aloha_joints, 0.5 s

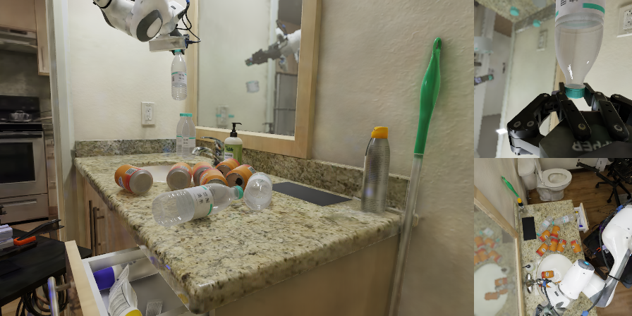R joints -76 37 79 -101 -11 172 -36, 794 -112 466, 89 25 -38, -31 95 -10, 31. Camera -294 -838 211, 92 38 -15, 38 -92 3
[-1.326, 0.646, 1.375, -1.767, -0.187, 3.009, -0.626, 0.37]

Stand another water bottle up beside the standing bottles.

[-0.852, 0.937, 1.115, -1.706, -0.258, 3.493, -0.632, 0.00]
